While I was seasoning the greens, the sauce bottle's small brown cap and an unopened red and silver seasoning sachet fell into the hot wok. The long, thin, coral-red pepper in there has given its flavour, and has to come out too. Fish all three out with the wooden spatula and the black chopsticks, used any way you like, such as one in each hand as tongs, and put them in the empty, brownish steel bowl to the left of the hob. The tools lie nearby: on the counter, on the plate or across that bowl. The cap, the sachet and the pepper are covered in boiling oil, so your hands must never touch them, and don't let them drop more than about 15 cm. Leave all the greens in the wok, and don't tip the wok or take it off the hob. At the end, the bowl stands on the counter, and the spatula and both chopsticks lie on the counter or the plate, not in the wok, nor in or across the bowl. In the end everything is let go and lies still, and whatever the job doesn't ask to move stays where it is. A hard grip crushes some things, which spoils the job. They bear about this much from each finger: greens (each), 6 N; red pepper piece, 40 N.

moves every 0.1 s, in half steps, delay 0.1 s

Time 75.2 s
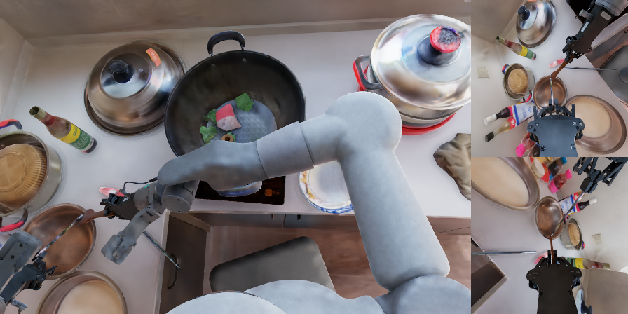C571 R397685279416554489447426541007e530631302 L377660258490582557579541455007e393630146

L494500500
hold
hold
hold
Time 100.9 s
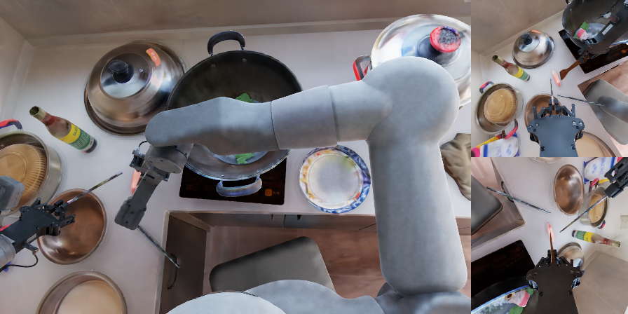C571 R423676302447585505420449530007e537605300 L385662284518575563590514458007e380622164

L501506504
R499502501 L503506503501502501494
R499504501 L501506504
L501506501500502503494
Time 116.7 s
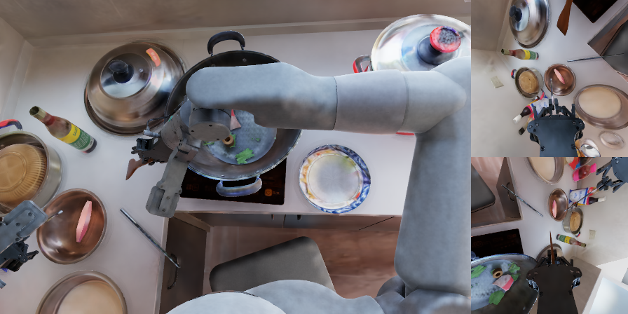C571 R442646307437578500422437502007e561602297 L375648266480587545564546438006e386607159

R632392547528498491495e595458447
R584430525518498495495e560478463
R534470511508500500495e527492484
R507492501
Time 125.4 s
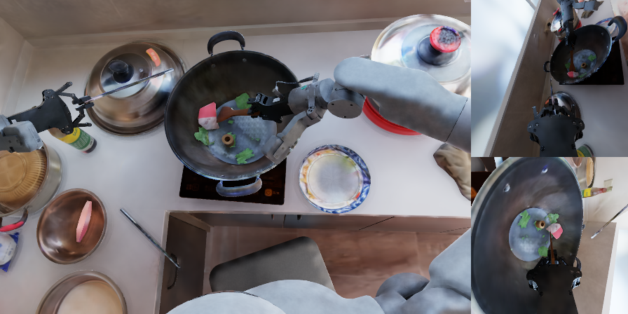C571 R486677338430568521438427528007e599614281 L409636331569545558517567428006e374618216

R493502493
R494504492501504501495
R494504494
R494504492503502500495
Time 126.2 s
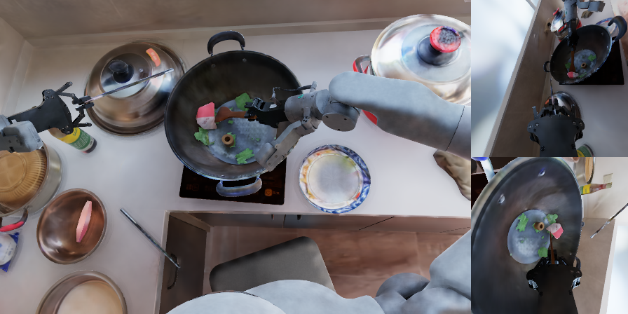C571 R484677336430567526440426529007e599614280 L409636331569545558517567428006e374618216

R496502493504504501495
R496502493
R494504492501502501495
R496502496
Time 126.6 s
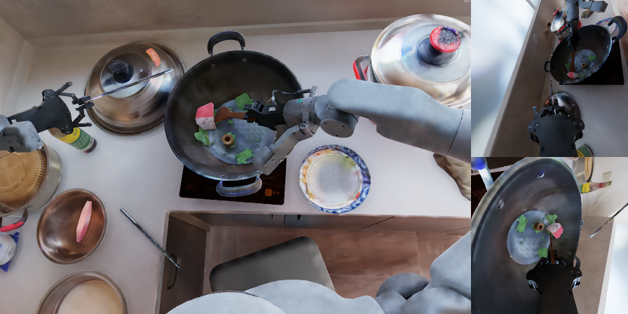C571 R484677335430565530442424530007e600615280 L409636331569545558517567428006e374618216

R497502497
R499502499
hold
R503500497497500497495
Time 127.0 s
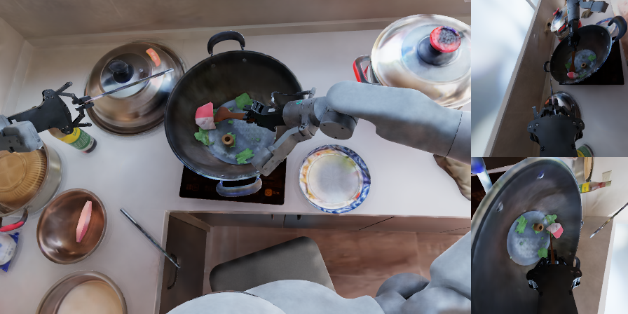C571 R484678335430565530442424530007e600615280 L409636331569545558517567428006e374618216

R508498497493500496495
R510492501491500495495
R507492504494500497495
R504492504497498497495
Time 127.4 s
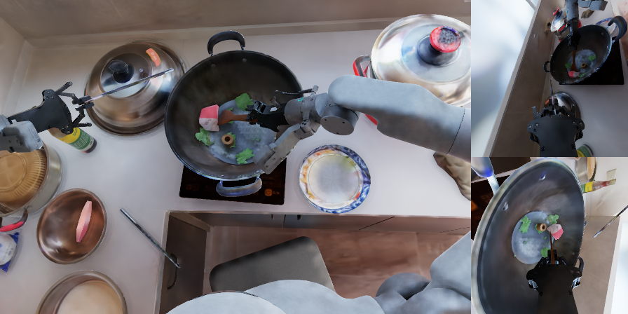C571 R485677335432569526440428534007e600614280 L409636331569545558517567428006e374618216

R506496503497496497495
R506494506499494499495
R503494506499494499495
R503494506
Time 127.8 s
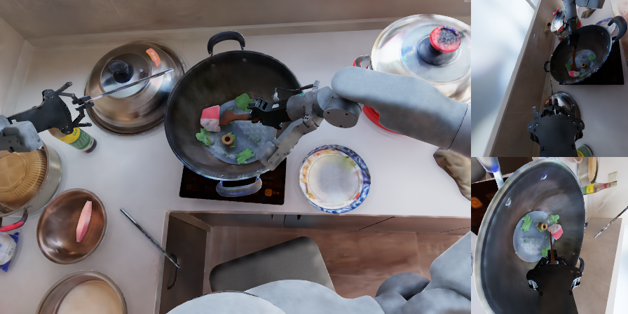C571 R487677335433571523437430533007e599614280 L409636331569545558517567428006e374618216

R503494503499496499495
R504496504
R503494506499496499495
R501496501
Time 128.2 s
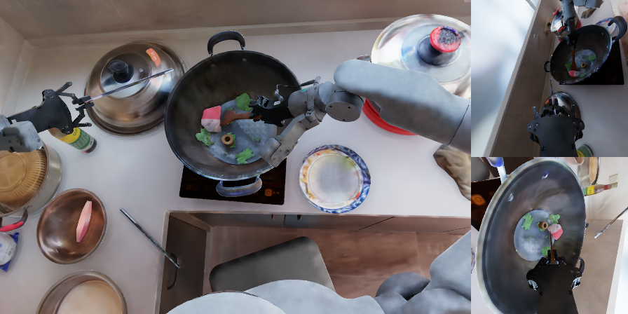C571 R488677336433572520436431532007e599613280 L409636331569545558517567428006e374618216

R501494504499494499495
R503496503499490499495
R503494506500488497495
R503496503500488497495
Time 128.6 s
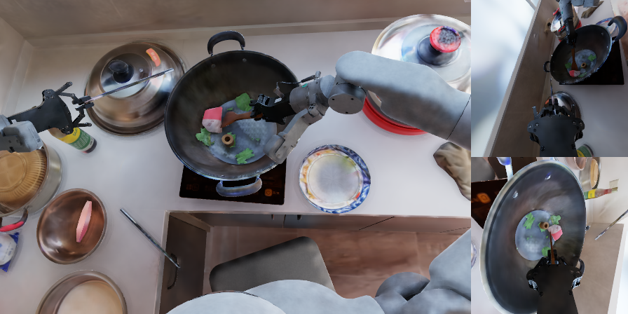C571 R489676336433573515433432529007e598613281 L409636331569545558517567428006e374618216

R501496504500494497495
R501498504500488497495
R500496503499480499495
R501498504500486500495
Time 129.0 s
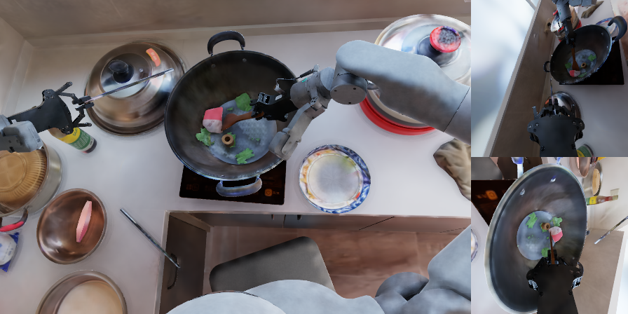C571 R489676336433574508429433522007e597612283 L409636331569545558517567428006e374618216

R501500504
hold
hold
hold
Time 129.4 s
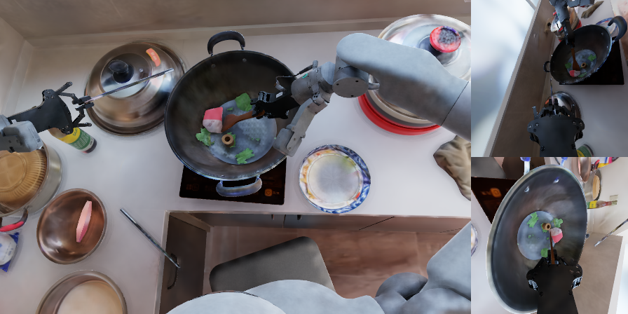C571 R489676336433574507429433521007e596612283 L409636331569545558517567428006e374618216

hold
R490502502501502504495 L500502497500498500495
R483508503503504508495 L500502494
R482510499502506513495 L497502492501496499495
R483510498502508513495 L497502492
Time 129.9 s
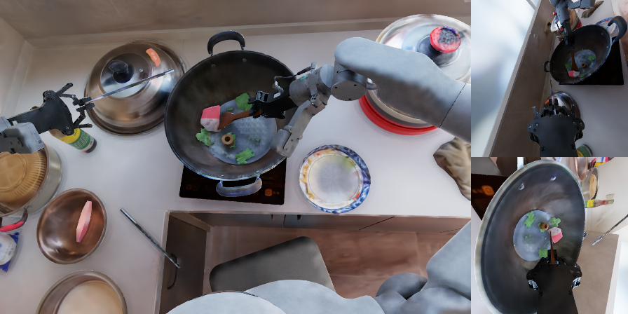C571 R486676337429570510433429521007e596613283 L409636331568544559518568429006e373618215

R484508493504510510495 L497504492500496500495
R483506486509510508495 L497502492
R484504488504510510495 L497502492500496500495
R486504489497510511495 L497502492
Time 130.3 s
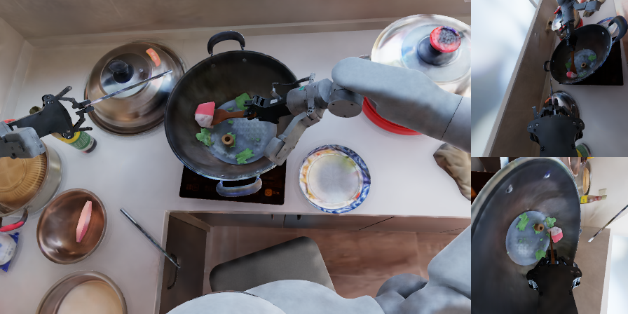C571 R483677336425563518440423523007e598615282 L409636329567544560520568429006e373619212

R489504500496506513495 L497502492499496499495
R489504506496502513495 L497502492
R492502506502502510495 L497502492500496500495
R489498500509502505495 L497502492
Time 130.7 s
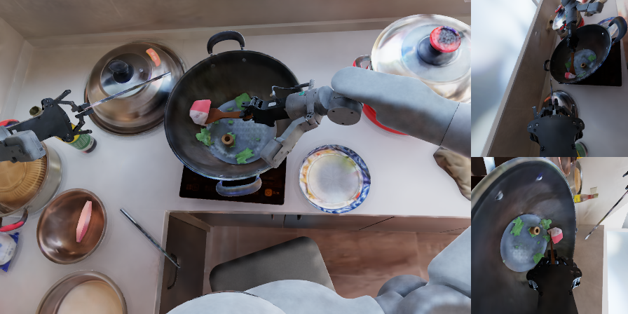C571 R481677337420557519448419525007e599617282 L409637328565544562521567429006e372619210

R500500500500500500495 L500500500
R500500500500500500495 L500500500
R502498507
R497498503
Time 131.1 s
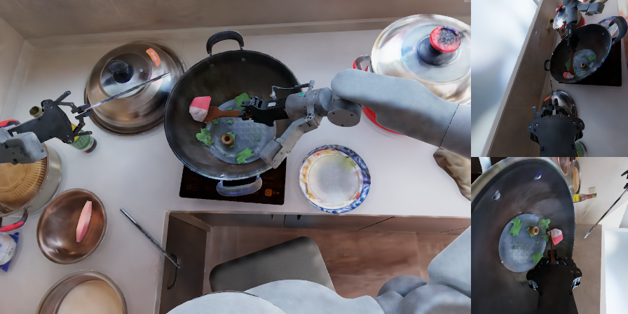C571 R481677338420557521448418524007e599617282 L409637327565544562522567429006e372619209

hold
hold
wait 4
R499496501503496503495 L499500499
R500494503503492506495 L500502497
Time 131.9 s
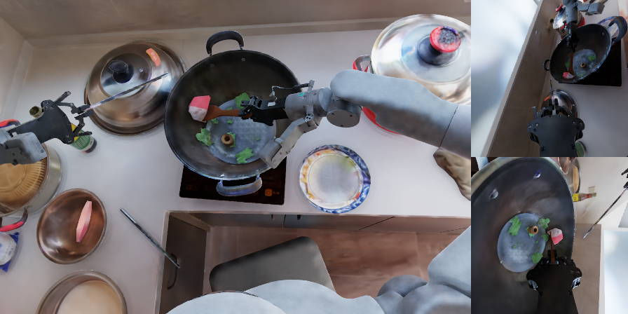C571 R480676338420556521449417522007e599617282 L408637327565544562522567429006e372619209

R500494506503494506495 L499502496
R500494508503498506495 L499502496500498500495
R497492506500498506495 L499502496
R497492506500498506495 L500500494500498500495
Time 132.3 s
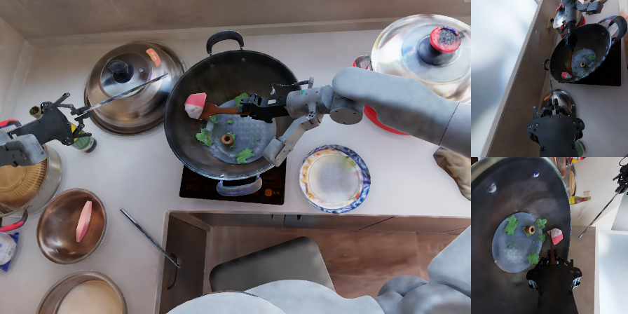C571 R480675339417552519451415519007e598618282 L408637326564544563522567430006e372620207

R494492506502498507495 L499500496
R493492504503500506495 L499502496500496500495
R496496501
R496496501501500504495 L501500496
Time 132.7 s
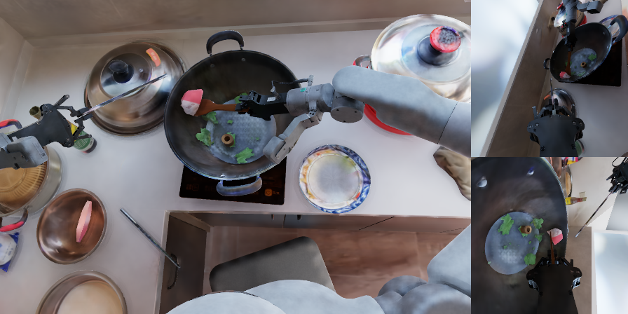C571 R479673340415548520455413518007e598618282 L408637326563544564524567430006e372620206

R494496500 L500500497
R497496500500500503495
R497494503501500504495 L500502497
R497496503502500507495 L499502496500498500495
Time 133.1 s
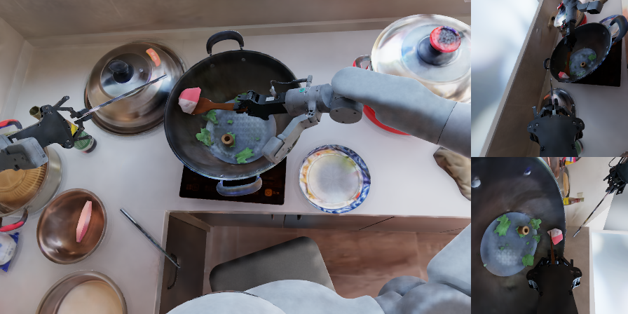C571 R477672340413546520457411517007e598618282 L408637325563544564524567430006e371620205

R500496503502500507495 L499502496
R501496501
R503496503501500504495 L500500497500498500495
R501496501
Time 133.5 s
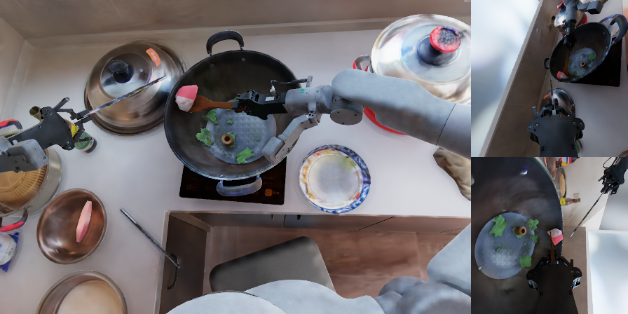C571 R477671340412542521461409515007e598619282 L408638325562544565525567430006e371620204

R503498503
R503496503500500503495 L500500497
R501494501501500504495
R501496501 L500502497500498500495
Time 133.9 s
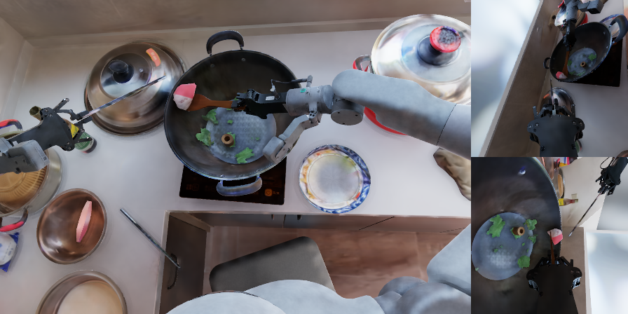C571 R477670340411540521462408514007e598619282 L408638324562544565525567430006e371621203

R500496503500500503495
R500494503501500504495 L500502497
R501494501501500504495 L499500496
R501496501 L499500496500498500495
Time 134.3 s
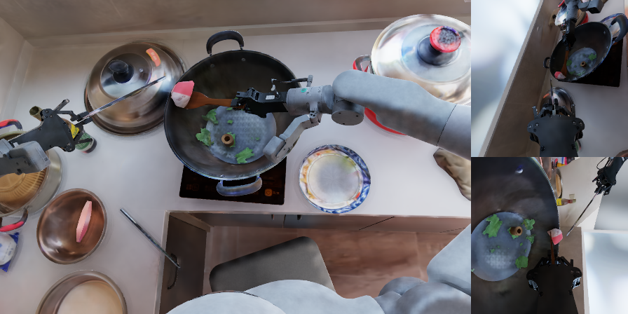C571 R476669341410538522465407513007e599619282 L408638324561544566526567431006e371621203

hold
hold
hold
hold
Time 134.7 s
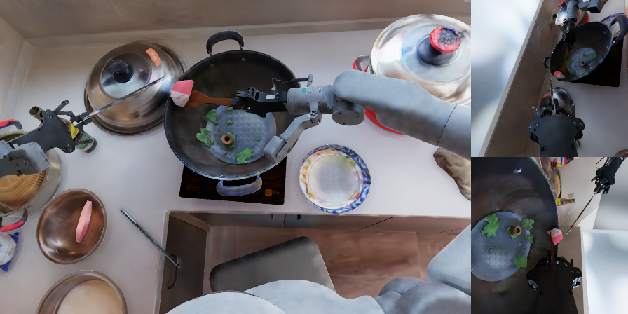C571 R476669341410537521465407513007e599619282 L408638324561544566526567431006e371621202

hold
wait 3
R499496501501500504495 L501502501
R497492500502500507495 L503502503
R496492501502500507495 L504504501
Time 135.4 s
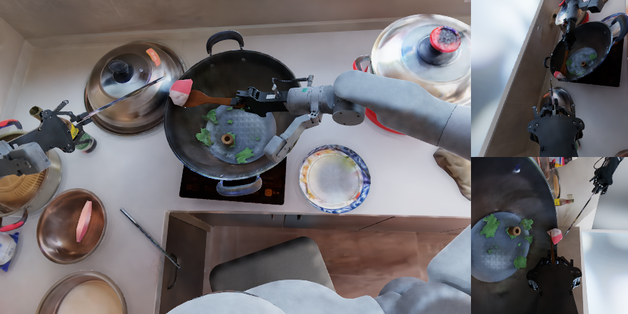C571 R476668341409535522467406513007e599620282 L407638324561544566527567431006e371621202

R496490501503500506495 L504504501
R496490501503500506495 L504506501
R496490501503500506495 L506506503499498501495
R497496500 L514504497
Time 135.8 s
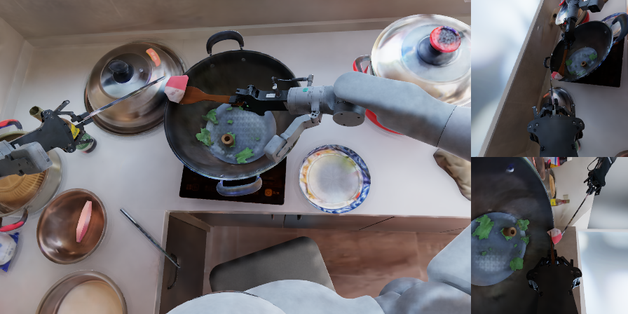C571 R475666341407530522471405511007e599620282 L408639324560545567527567431006e371621202

L521500493
L520498491
L518498490
L513496493
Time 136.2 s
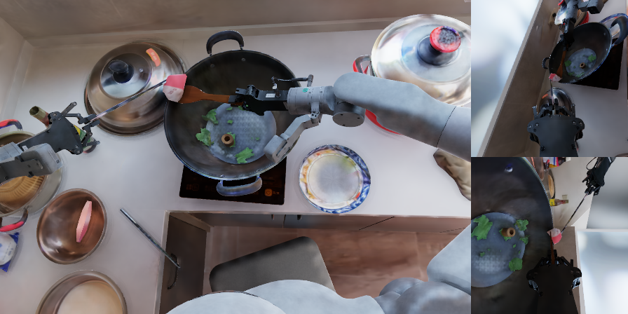C571 R475666341407530522472405511007e599620282 L412639322560545566527567431006e371621201

L511496494
L513496496
L514496494
L513496496
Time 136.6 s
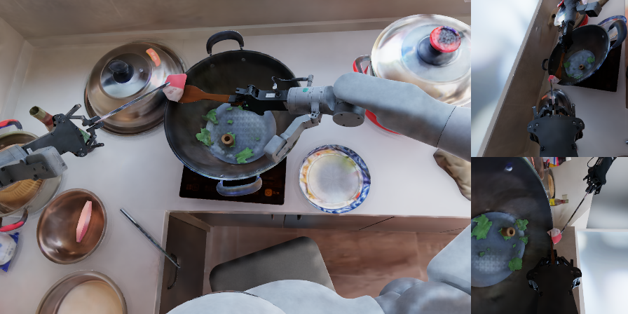C571 R475666341407530522472405511007e599620282 L414639321560545566527567431006e371621199

R501500499 L510496496
L510496496
L510496496
L506496497
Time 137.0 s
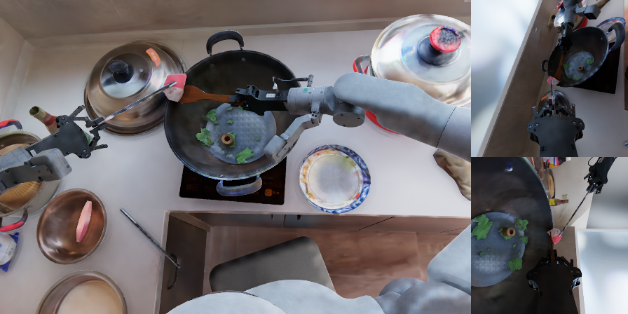C571 R475666341407530523472405511007e599620282 L416638320560545566527567431006e371621199

L506496497
L506498497
L506498497
R501500499 L504498499
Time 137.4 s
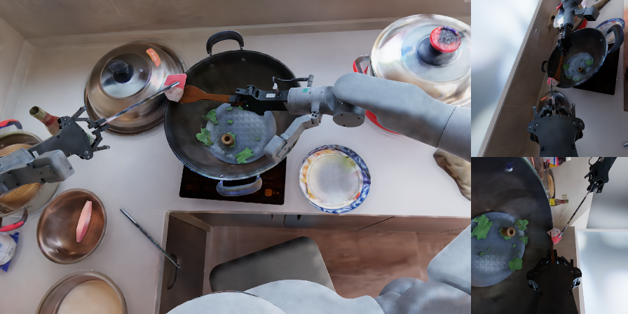C571 R475666341407530523472405511007e599620282 L417638320560545566527567431006e371621198

L506496497
L506496497
L506496497
L504498499
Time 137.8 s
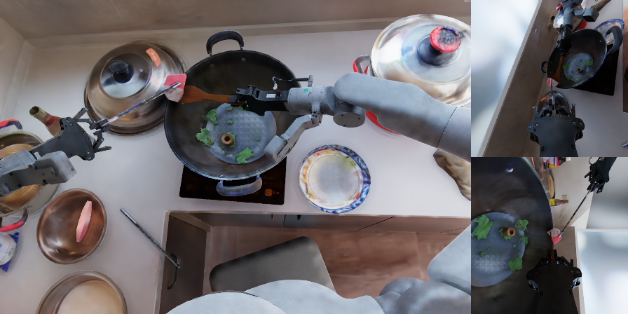C571 R476666341407530522472405511007e599620282 L418638319560545566527567431006e371621198

R503500500 L504496499
L504496499
L506496500
L506496500
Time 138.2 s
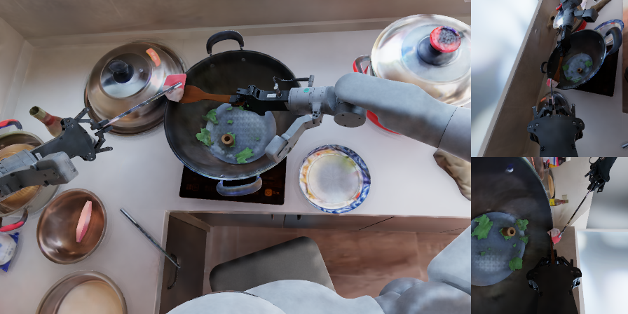C571 R476666341407530522472405511007e599620282 L419638319560545566527567431006e371621197

L506496497
L506496497
L503496500
L501496501
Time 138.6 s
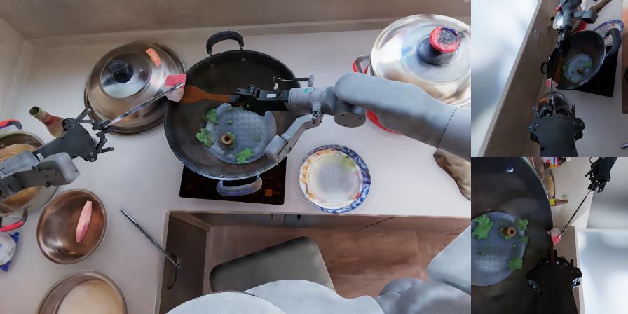C571 R476666341407530522472405511007e599620282 L420638318560545566527567431006e371621197

hold
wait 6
R500502500 L494492506
L486484512
L485482513
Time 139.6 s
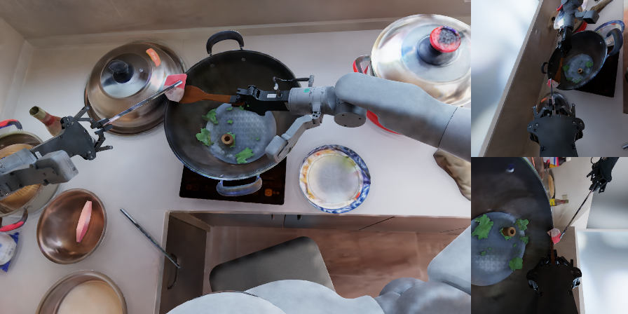C571 R476666341407530522472405511007e599620282 L419636320560545567527567431006e371621198

R500502500 L482486513
R500504500499500499495 L478488512
R500504500 L475490512
L485494507
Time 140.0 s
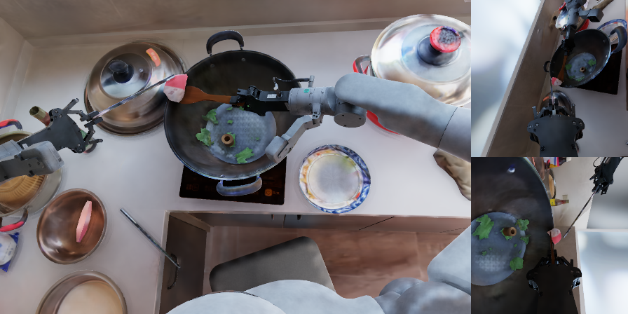C571 R476667341407531522471405511007e599620282 L414633322560545567527567431006e371620201

R499502501 L485500507
R499502501500500497495 L479506510
L473510513
R500500500 L480510509
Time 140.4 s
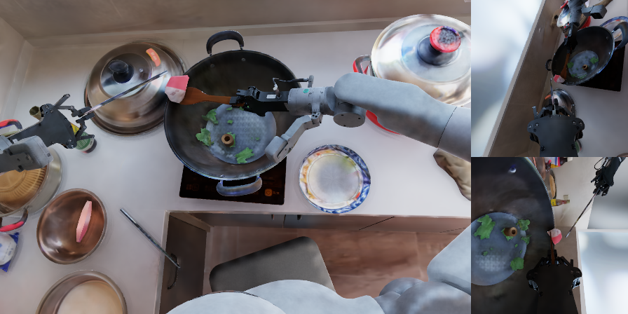C571 R476667341408532522470405511007e599620282 L410633324560544567527568431006e371620203

R500502500 L483516506
R500504500499500499495 L483522506
L482528507
L487522504
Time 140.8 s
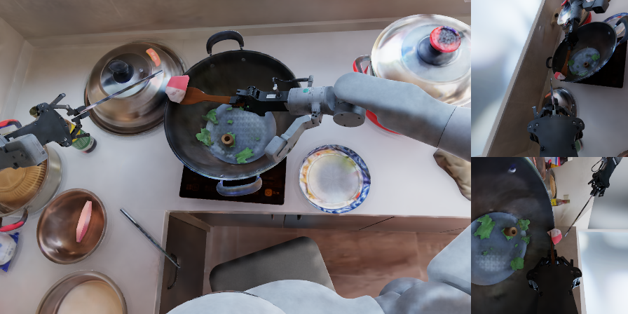C571 R476667341408532522470405512007e599620282 L407635326560544567527568431006e371620204

L494526500
L499530499
L500532497
L506528494
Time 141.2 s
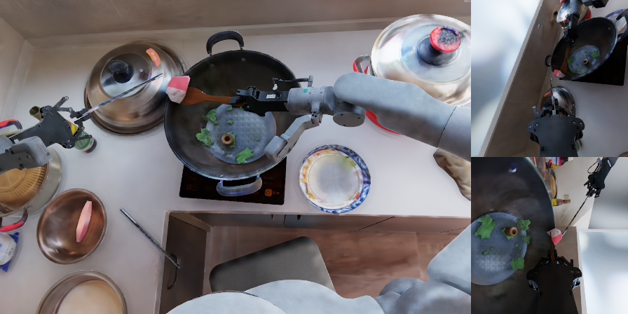C571 R476667341408532522470405512007e599620282 L406640326560544567527567431006e371621204

L513524493
L518516490
L521510487
L521504487
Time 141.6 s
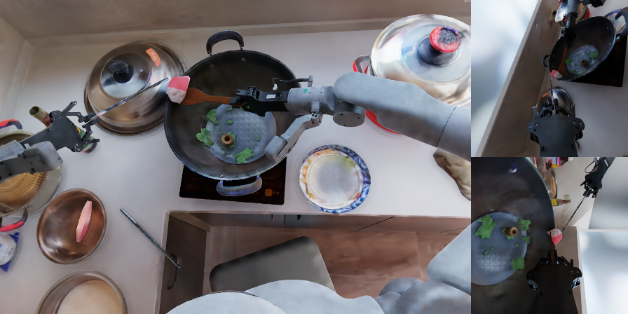C571 R476667341408532522470405512007e599620282 L410643325560545567527567431006e371622203

L521500487
L513500490
L511496491
L513496493
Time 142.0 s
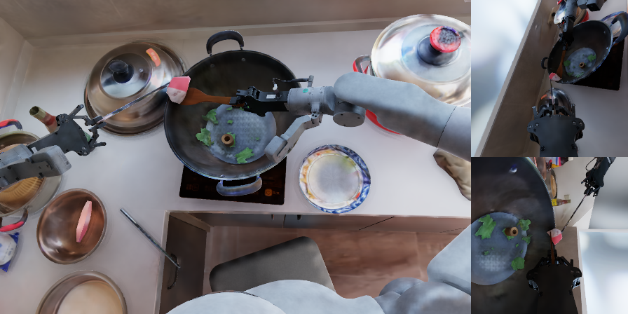C571 R476667341408532522470405512007e599620282 L413642323560545567527567431006e371622201

L514494491
L513496493
L513496493
L513498493
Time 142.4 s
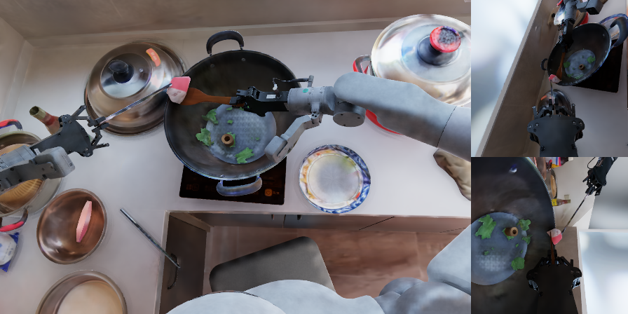C571 R476667341408532522470405512007e599620282 L415641322560545567527567431006e371622200

L510498493
L506498494
L506498494
L507500496
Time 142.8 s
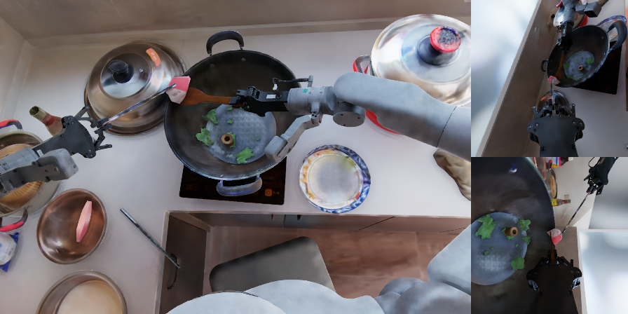C571 R476667341408532522470405512007e599620282 L417641321560545567527567431006e371622199

L507500496
L506500494
L506500494
L506500497
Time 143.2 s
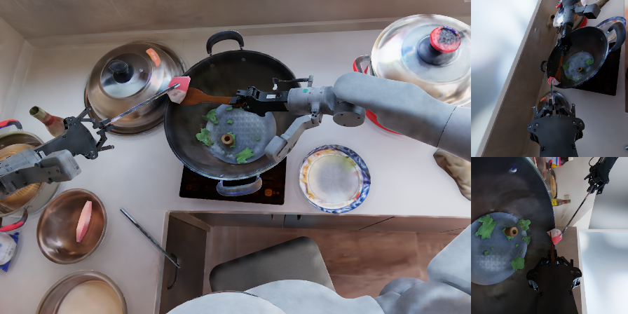C571 R476667341408532522470405512007e599620282 L418641320560545566527567431006e371622199

L506500497
L504500496
L506500494
L504502496
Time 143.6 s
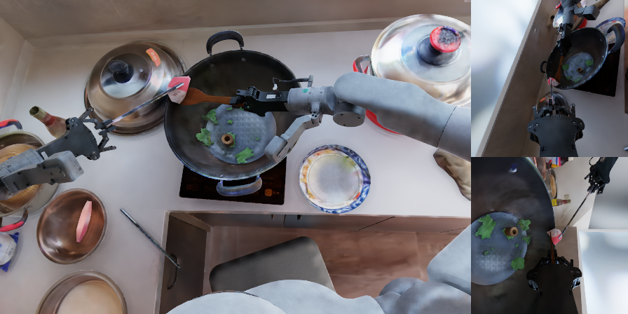C571 R476667341408532522470405512007e599620282 L419641320560545566527567431006e371622198

L504502496
L504502496
L504502496
L506502497
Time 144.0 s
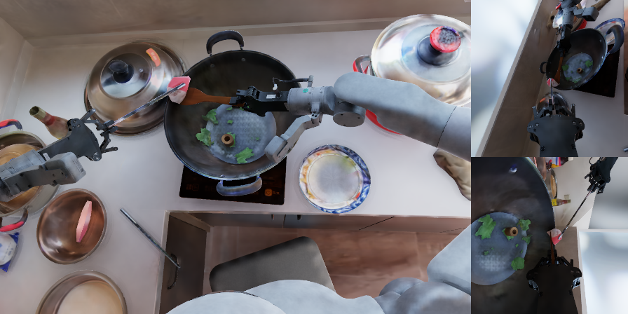C571 R476667341408532522470405512007e599620282 L421641319560545566527567431006e371622198

L504502496
L503502497
hold
hold
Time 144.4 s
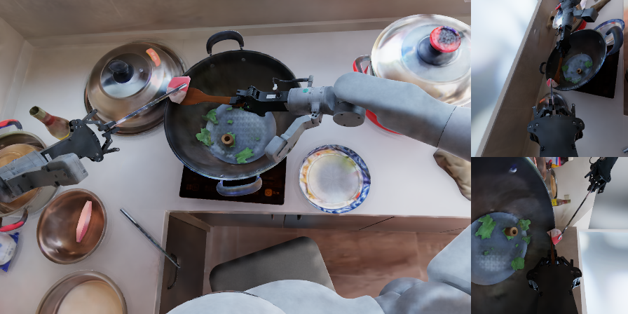C571 R476667341408532522470405512007e599620282 L421641319560545566527567431006e371622198

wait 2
L497490497
L493478499
L493476499
L487482504
L483484509
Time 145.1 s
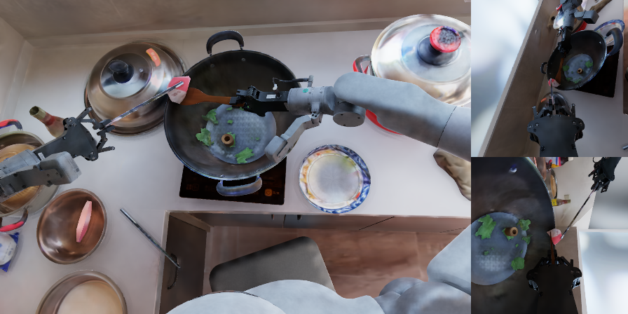C571 R476667341408532522470405512007e599620282 L420638319560545567527567431006e371621198

L479482510
L486486509
L483494509
L479500510
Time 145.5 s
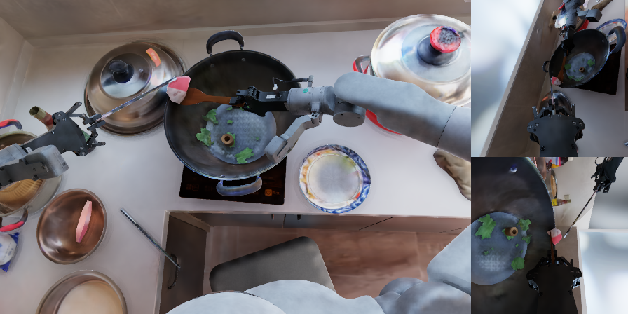C571 R476667341408532522470405512007e599620282 L416635321560545567527567431006e371620200

L473502513
L478504512
L480510512
L479516510
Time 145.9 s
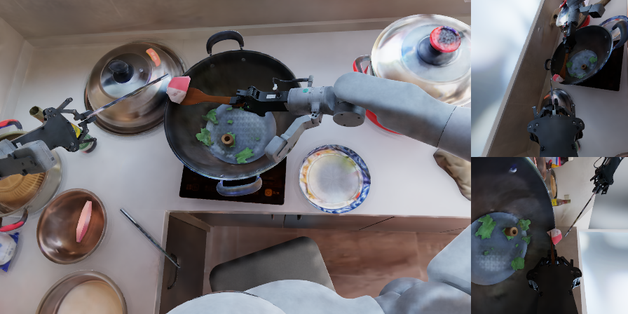C571 R476667341408532522470405512007e599620282 L411635323560544567527568431006e371620202

L479520510
L482518507
R500498500 L489524506
R499496499500502500495 L490530504
